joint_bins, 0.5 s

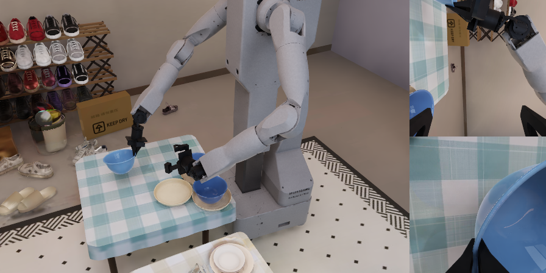R joints -44 -22 80 52 2 -19 34, 642 -73 150, 25 24 -94, 97 -2 26, 3. L joints 24 51 -67 -74 108 37 43, 474 172 283, 20 -96 -19, 4 -18 98, 89. Torso joints -293. Base. Camera 825 1534 1343, -28 -78 -56, -94 34 0

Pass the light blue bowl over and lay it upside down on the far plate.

149 99 103 168 88 151 141 0 129 129 127 128 129 127 128 255 128 128 128 128
